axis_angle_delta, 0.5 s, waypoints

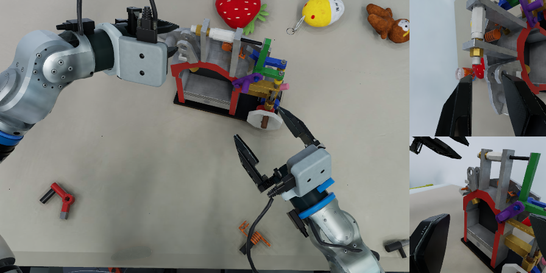R 275 -124 197, 84 53 8, 53 -85 9, 75. L 386 6 258, 52 -72 -46, -59 9 -80, 27. Camera 80 -42 663, 36 0 -93, 0 -100 0

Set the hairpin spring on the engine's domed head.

right position: -0.2 -0.8 -0.9; rotation: -0.78 0.14 0.61 26.7; gripper: 5.8
left position: -3.0 1.5 -2.6; rotation: -0.83 0.55 0.05 25.8; gripper: 5.6
